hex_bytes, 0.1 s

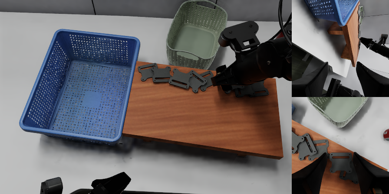R 200 550 359, -13 90 41, 94 -2 34, 55. L -51 547 101, 62 44 65, 30 -90 32, 58. Camera 691, 0 88 48, 100 0 0

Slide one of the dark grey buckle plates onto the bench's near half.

7D77FC82F80080080073D8008008008008008006AE
